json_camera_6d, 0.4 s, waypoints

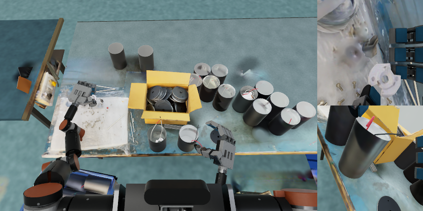R 225 180 1081, -63 -2 77, -66 54 -53, 110, tips -101 -43 147, -143 -173 141, -116 -192 138, -86 -208 137. L -439 -46 1408, -9 36 93, -26 -91 33, 30, tips -99 67 135, -97 112 134, -67 122 128, -39 133 121. Camera 1232, -2 -48 -88
{"right": {"position": [0.225, 0.180, 1.081], "rotation": [0.410, 0.840, 0.355, -0.656, 0.542, -0.525], "gripper": 0.110, "thumb": [-0.101, -0.043, 0.147], "index": [-0.143, -0.173, 0.141], "middle": [-0.116, -0.192, 0.138], "ring": [-0.086, -0.208, 0.137]}, "left": {"position": [-0.439, -0.046, 1.408], "rotation": [-0.960, 0.216, -0.178, -0.265, -0.906, 0.330], "gripper": 0.030, "thumb": [-0.099, 0.067, 0.135], "index": [-0.097, 0.112, 0.134], "middle": [-0.067, 0.122, 0.128], "ring": [-0.039, 0.133, 0.121]}}

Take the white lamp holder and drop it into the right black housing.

{"right": {"position": [0.225, 0.180, 1.081], "rotation": [0.410, 0.840, 0.355, -0.656, 0.542, -0.525], "gripper": 0.113, "thumb": [-0.101, -0.043, 0.147], "index": [-0.142, -0.172, 0.142], "middle": [-0.115, -0.191, 0.138], "ring": [-0.086, -0.207, 0.137]}, "left": {"position": [-0.439, -0.048, 1.405], "rotation": [-0.960, 0.219, -0.175, -0.264, -0.914, 0.307], "gripper": 0.000, "thumb": [-0.098, 0.077, 0.127], "index": [-0.081, 0.086, 0.112], "middle": [-0.049, 0.088, 0.091], "ring": [-0.024, 0.103, 0.080]}}
